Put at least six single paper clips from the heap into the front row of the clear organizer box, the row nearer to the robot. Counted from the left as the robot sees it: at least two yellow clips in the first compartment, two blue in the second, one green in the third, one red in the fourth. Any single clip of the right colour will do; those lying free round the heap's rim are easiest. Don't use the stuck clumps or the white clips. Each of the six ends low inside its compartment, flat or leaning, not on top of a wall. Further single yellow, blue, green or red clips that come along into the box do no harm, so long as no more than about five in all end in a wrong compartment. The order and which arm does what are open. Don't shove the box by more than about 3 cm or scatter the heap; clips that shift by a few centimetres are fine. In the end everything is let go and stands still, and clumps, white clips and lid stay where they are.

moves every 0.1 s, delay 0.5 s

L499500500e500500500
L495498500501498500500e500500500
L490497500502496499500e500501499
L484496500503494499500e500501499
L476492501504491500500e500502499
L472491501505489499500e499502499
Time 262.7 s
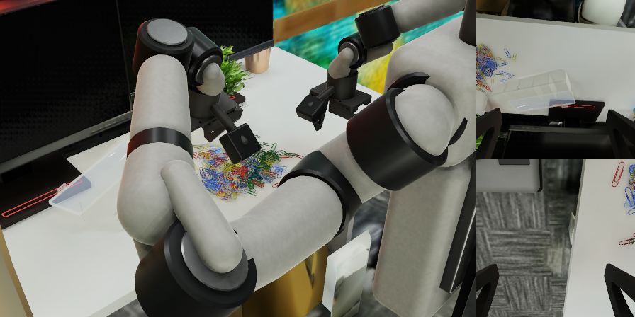C535 R551658493501600497431503572090e627570494 L482623431478595523430501429089e492590336

L470491500505488497500e499503499
L467490499506487497500e499504499
L464489499507486497500e499506499
L463490499508486497500e499507500
L462490500509485496500e498508501
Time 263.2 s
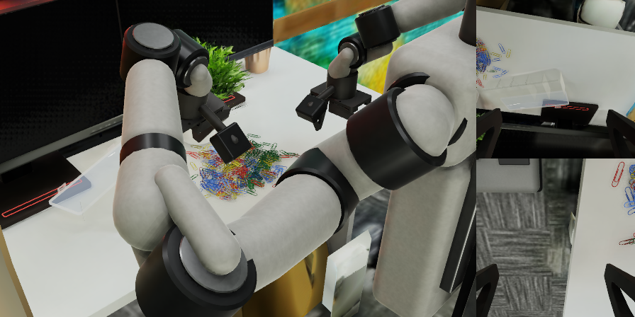C535 R551658493501600497431503572090e627570494 L475623430479595523437505422089e491591336

L462492501509485495500e497509503
L464494501509485494500e496510504
L465494503510486493500e496510506
L468497506509487492500e494510508
L471502509508488492500e493511511
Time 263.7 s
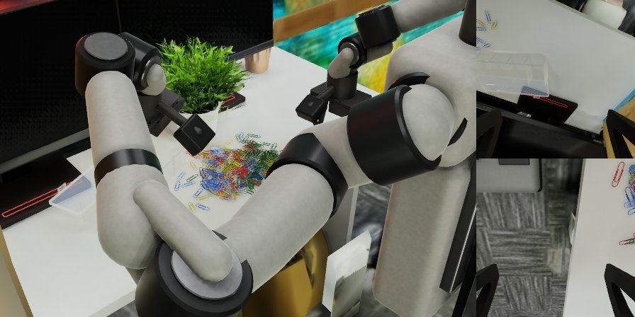C535 R551658493501600497431503572090e627570494 L460622429482595526457516411089e491594336

L475502514508489492500e493511513
L479503518508490491500e492511515
L485505523507492491500e491510518
L491506529506494491500e490508521
L497508534505496491500e489506524
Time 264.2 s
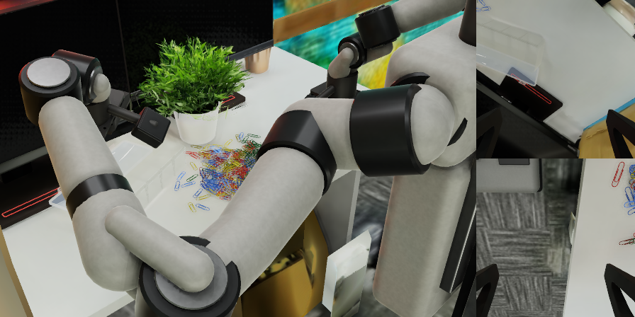C535 R551658493501600497431503572090e627570494 L446625431491594533481531407089e488599339

L502508538504498492500e489504526
L508507542503500493500e489502528
L514506545501501494500e489500530
L520505546500503495500e490497532
L524505546499505497500e490495532
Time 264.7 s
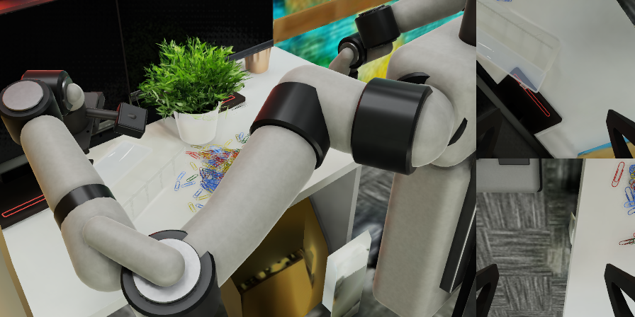C535 R551658493501600497431503572090e627570494 L442633442505592539499539408089e484603348

L527505544498506499500e491492533
L530505541496506500500e492490533
L532505538495507502500e494487532
L532505534495508504500e495486532
L531505529495508505500e496484530
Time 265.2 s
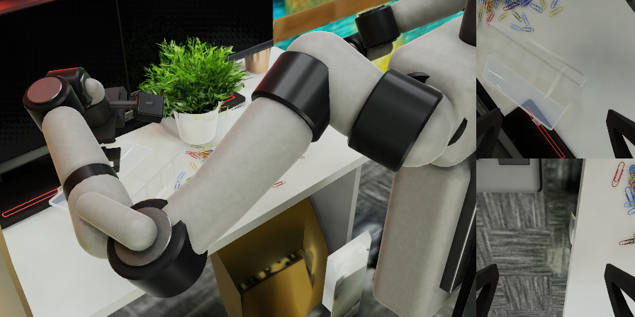C535 R551658493501600497431503572090e627570494 L453641461519592535499536407089e479603362

L528505524494508506500e498483529
L525506520494508508500e499483527
L522506517494507509500e500483525
L518506513495507509500e501483523
L514505510496506509500e502484520
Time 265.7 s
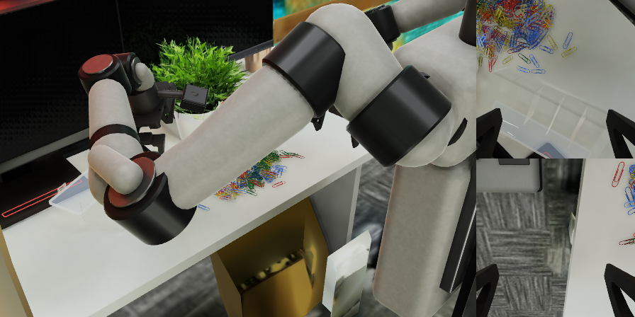C535 R551658493501600497431503572090e627570494 L472648477522595521485525404089e477598377

L510504508496506509500e502485517
L507504506496505508500e502487516
L504503505497504508500e502488513
L501502504498503507500e502490510
L500500504499502505500e502492507
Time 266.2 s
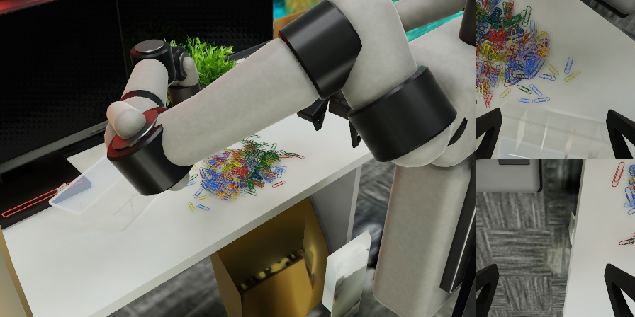C535 R551658493501600497431503572090e627570494 L484654481512599506470509405089e477591388

L498498505500501504500e501495505
L497498504e500497503
L497499503
L496499503
L496498503
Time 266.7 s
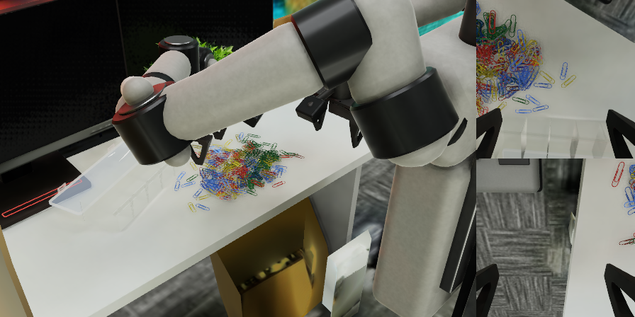C535 R551658493501600497431503572090e627570494 L488657481503600498462499408089e478587393

L496498503
L498498503
L499499502
hold
hold
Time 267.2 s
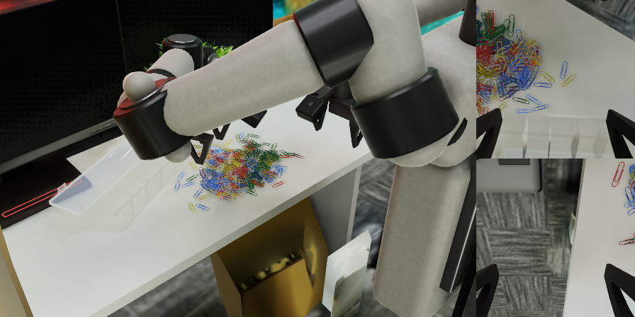C535 R551658493501600497431503572090e627570494 L488657481501600498461499408089e478586394

hold
L499508500501502500460
L499516499501504500460
L499525495499505499460
L501531492499506498465
L499534491499506499480
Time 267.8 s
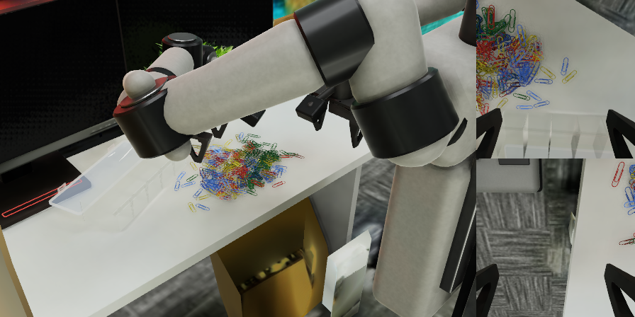C535 R551658493501600497431503572090e627570494 L488657482500600499462499408089e478586394

L499535492499506499494
L502523495499504499500
L504521496500503498500
L503520497500504499500
L501521496499504499500e503507505
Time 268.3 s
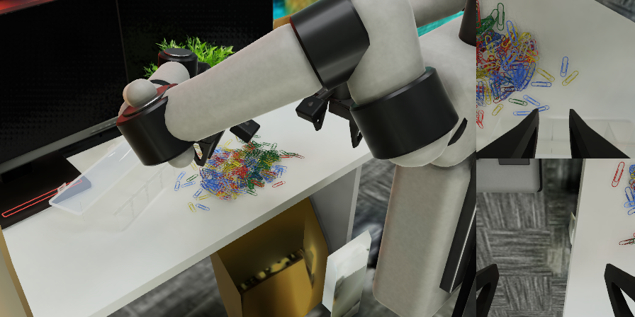C535 R551658493501600497431503572090e627570494 L485667481499600500456500410018e479590395

L503517496499503499500
L503512499500503499500
L503510500500503499500
L503511498
L503509499
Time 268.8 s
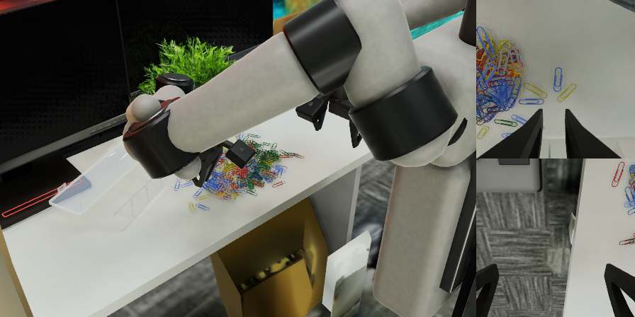C535 R551658493501600497431503572090e627570494 L484678479500600500451500413019e480594396

L503508499500502499500
L503508499500503499500
L503508499
L503507499
L503504499
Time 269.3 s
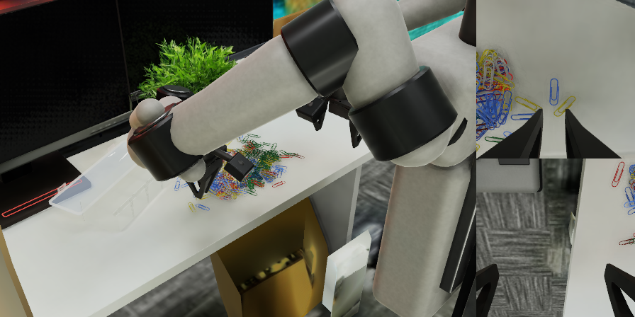C535 R551658493501600497431503572090e627570494 L484683479499600500449499414019e481597398

L503502499
L502501499
L502501499
L502500500
L502501499
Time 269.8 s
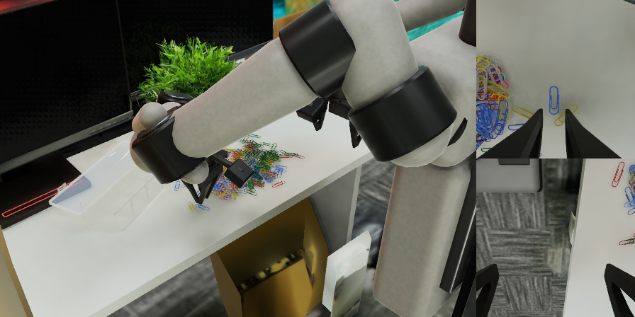C535 R551658493501600497431503572090e627570494 L484686479499600500448500415019e481598399

hold
hold
hold
hold
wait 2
L501506499
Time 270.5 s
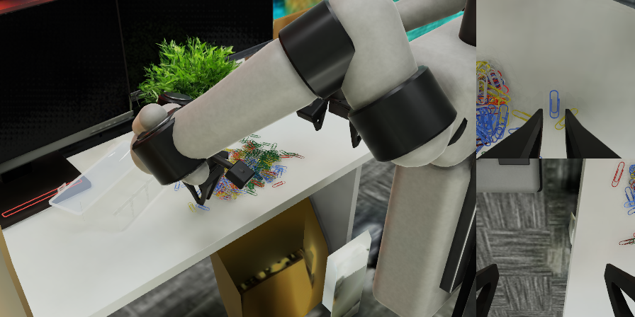C535 R551658493501600497431503572090e627570494 L484686479500600500447500415019e482599399

L502513499500501500500
L503514498
L503510499
L502504501500501499495
L501501500500500499495
L501501500500500500495
L502501501501500500495
L502501501501500500495
L502501502501499500495
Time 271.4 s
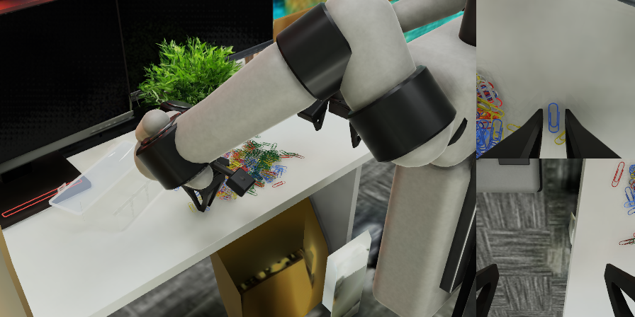C535 R551658493501600497431503572090e627570494 L485691478500600500446500416018e482601399

L502499502501499500495
L501500500500499500495
L501500499500499500495
hold
hold
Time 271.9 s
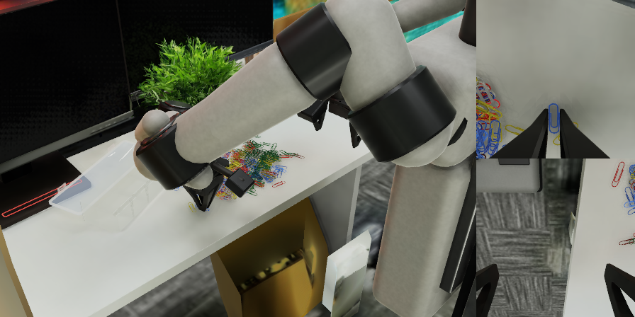C535 R551658493501600497431503572090e627570494 L485690478501600500445500416008e482601399

hold
L501491500
L501482499
L496469499499491500500
L489459500499482501500
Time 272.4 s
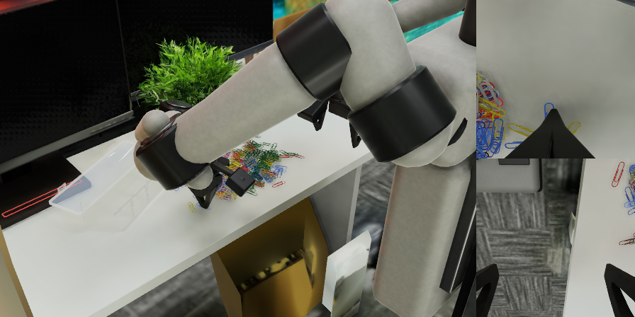C535 R551658493501600497431503572090e627570494 L485690478501600500446500416000e482600399

L482467499499479501500
L478480498499480501500
L477492497499479501500
L479496498499479500500
L481497500500480500500
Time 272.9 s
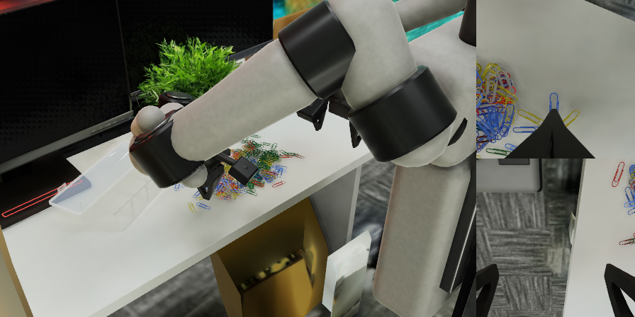C535 R551658493501600497431503572090e627570494 L485680479502600500457501410000e481597396

L481499499499480500500
L481501497499479499500
L481501498499479499500
L480501498499479499500
L481501498499479499500
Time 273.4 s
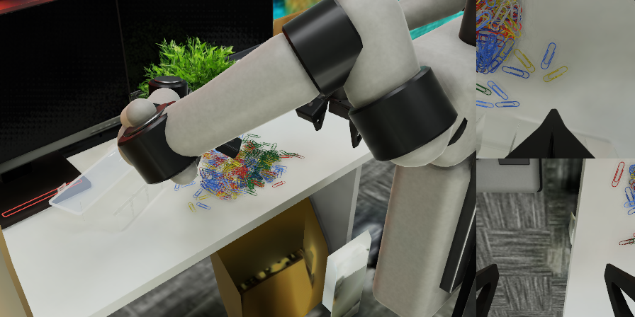C535 R551658493501600497431503572090e627570494 L474674480500600501491501400000e479594393

L483500500499479499500
L483501500499479498500
L483501500499480498500
L483501500499480499500
L492501500499488499500
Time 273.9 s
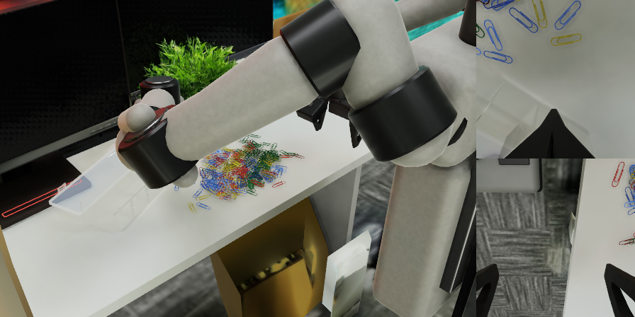C535 R551658493501600497431503572090e627570494 L464675479499600501527501404000e479595393

L494501500499489498500
L492501500499487498500
L489500499500487498500
L496501500500492498500
L497501500499493499500
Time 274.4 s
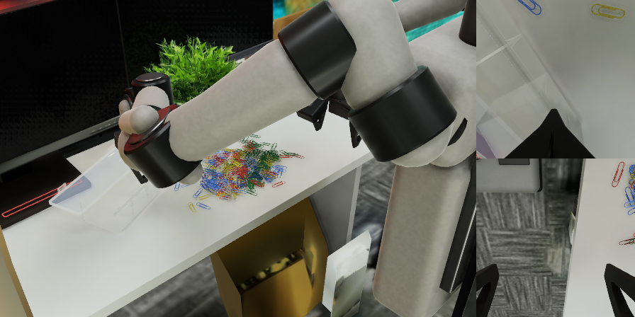C535 R551658493501600497431503572090e627570494 L455675479498600501556502417000e480597396

L497501500499493499500
L495500500500493499500
L494499500500492499500
L495501499499492499500
L496501500500493499500
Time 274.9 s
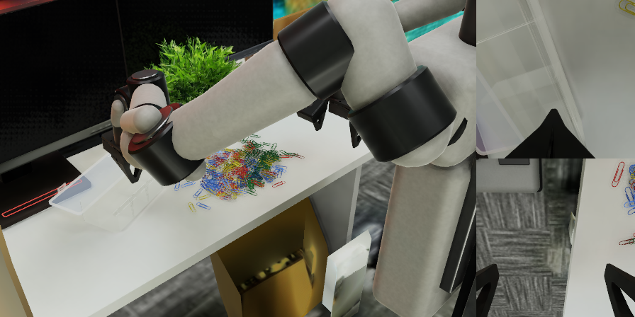C535 R551658493501600497431503572090e627570494 L451675479499600500569501428000e481598399

L499500501500496499500
hold
hold
hold
hold
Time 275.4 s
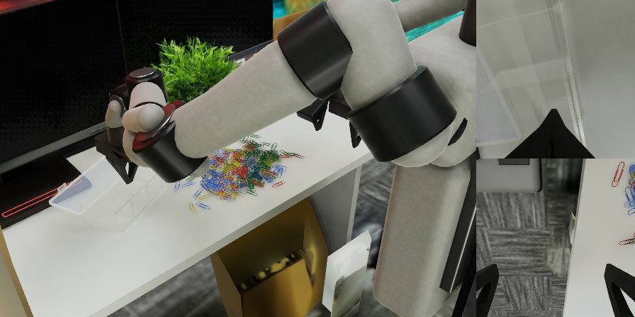C535 R551658493501600497431503572090e627570494 L448675480499600500577501436000e481598401

hold
hold
hold
L503500500500508499519
L507500500500517499519
L514500499499522500514
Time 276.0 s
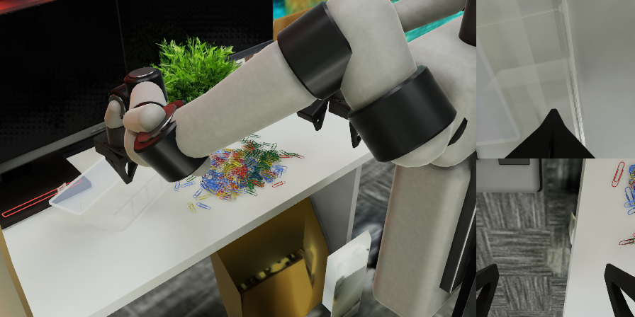C535 R551658493501600497431503572090e627570494 L448675480500600500578500437000e481598401

L520501497499522501500
L524500499500522501500
L521498500500522501500
L520499499500522501500
L521499500500522501500
L522499500500522501500
L522499500500522501500
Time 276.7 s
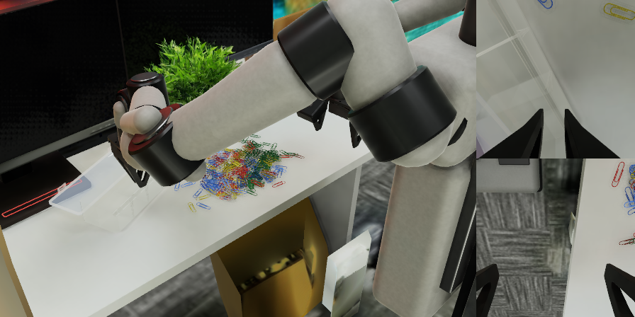C535 R551658493501600497431503572090e627570494 L456676480502600500555499416018e480597397

L522498500500522501500
L522499500500522501500
L523499500501523501500
L523499500501523500500
L523499501501522500500
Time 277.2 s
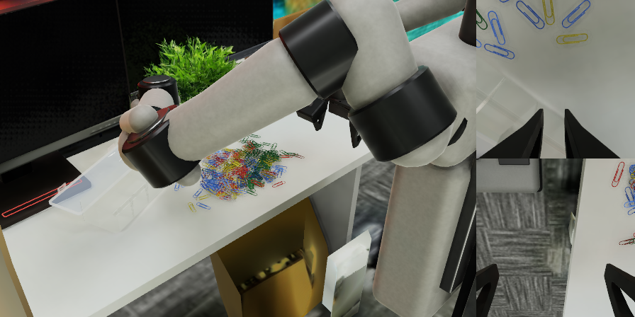C535 R551658493501600497431503572090e627570494 L467675480501600499521498402018e479596394

L523499502501522501500
L522503502501522500500
L521506503501522500500
L512506502501514500500
L505509499500509500500
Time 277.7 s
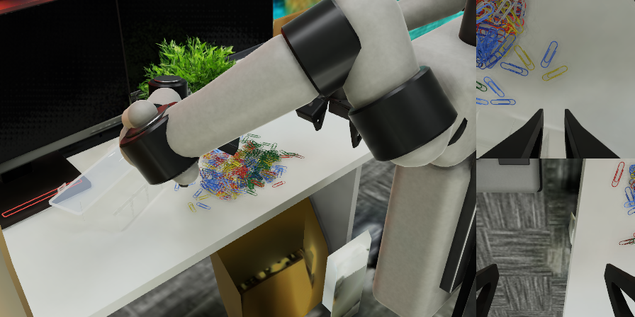C535 R551658493501600497431503572090e627570494 L477675479501600498485498401018e479594394

L502511500500508500500
L502511500500508500500
L504509501501507499500
L504509500501505499500
L503509499500505499500
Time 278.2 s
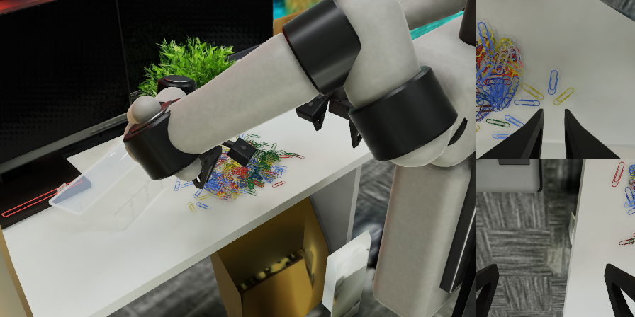C535 R551658493501600497431503572090e627570494 L484677480500600498458499409018e480595396

L504508500500505499500
L504507501501505499500
L503505501501504499500
L502503500
L502501501
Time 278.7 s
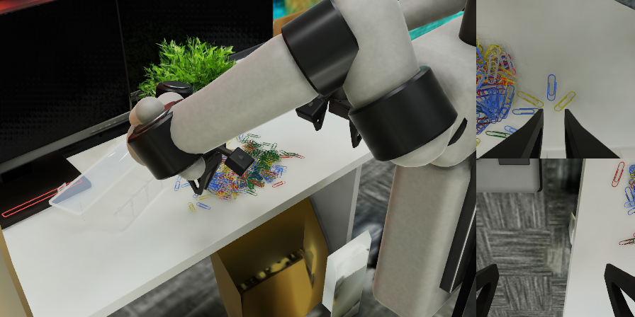C535 R551658493501600497431503572090e627570494 L483681479499600498450498413018e481596398

L502500501
L502501501
hold
hold
hold
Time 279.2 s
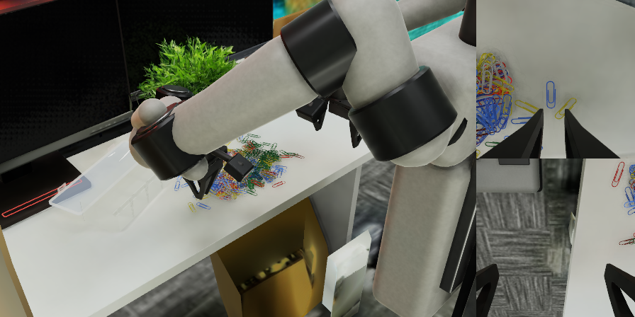C535 R551658493501600497431503572090e627570494 L484683479500600498447498415018e481597399

hold
L502506500
L502511500
L503511499
L502509499
L501508500
L501509499
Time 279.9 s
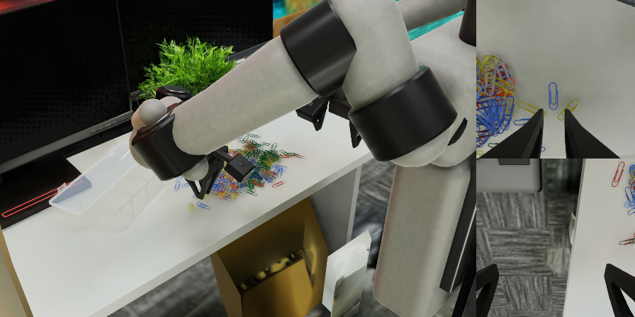C535 R551658493501600497431503572090e627570494 L484684480500600499446499416018e482598400

L502508499
L501505500
L501505500
L500505500
L501505500
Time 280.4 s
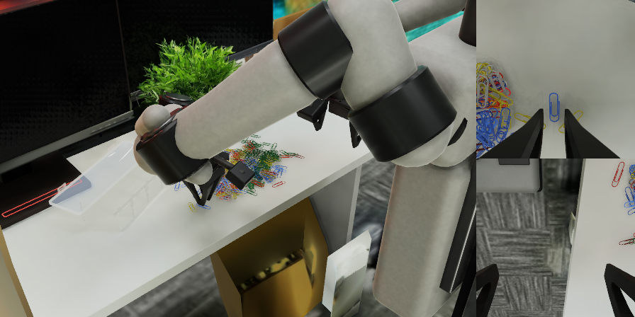C535 R551658493501600497431503572090e627570494 L485689480500600499446499416018e482600400

L500503500
L500503500
L500503500
L501503500
L501503500
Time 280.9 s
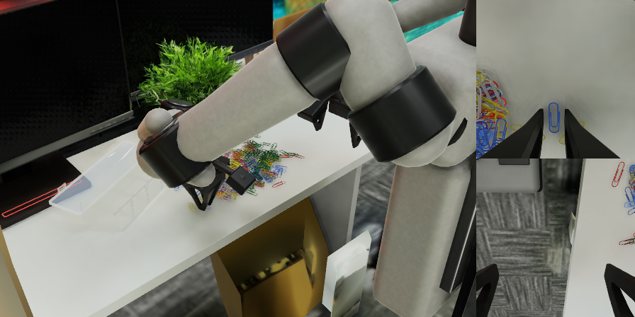C535 R551658493501600497431503572090e627570494 L485691479500600499446499416018e483601401

L501503500
L501503500
L501503500
L501503500
L501503500
L501503500
L501503500
L501503500
L501503500
L501503500
L501504500501498500500
L501505500
L501504500501498500495
L501504500501498500495
L500504499500499500495
L501504499500499500495
L501504499500499500495
L501503499501498500495
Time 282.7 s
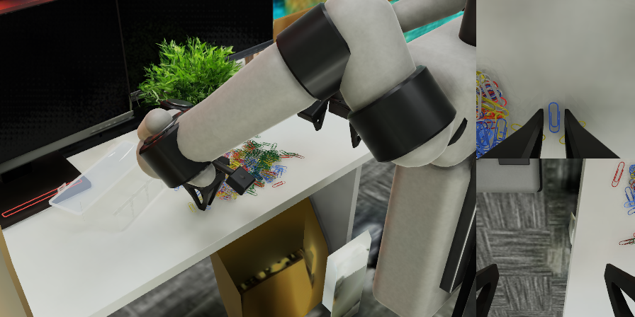C535 R551658493501600497431503572090e627570494 L485691480501600499446500416016e483601401

L502503500501499500495
L502503500500499500495
L502502501500499500495
L502502500500499500495
L502493500500499500507
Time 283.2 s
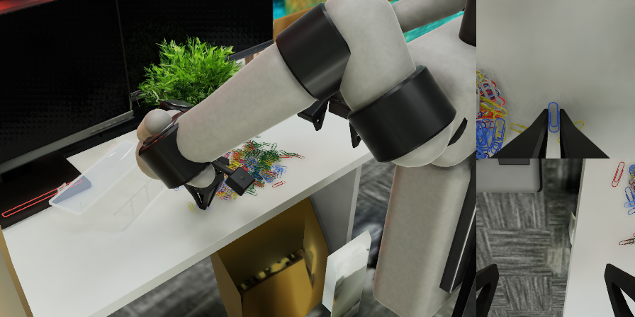C535 R551658493501600497431503572090e627570494 L485691479500600499446499416008e483601400

L502484501500498500500
L499469500500490500500
L491460498499482501500
L482466497499479501500
L478479496499479501500
L478491495499479501500
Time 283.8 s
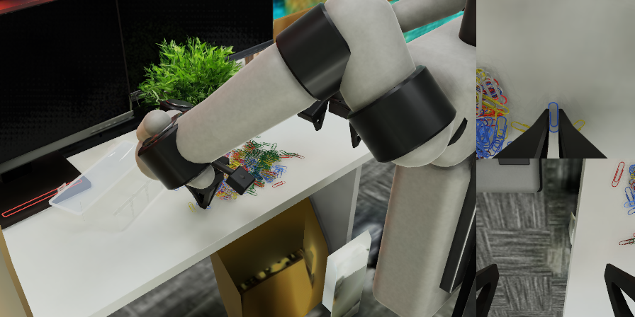C535 R551658493501600497431503572090e627570494 L486689480502600500447501415008e482600399

L481497496499480500500
L482498498499479499500
L482500497498479499500
L482501495498479499500
L481502495498478499500
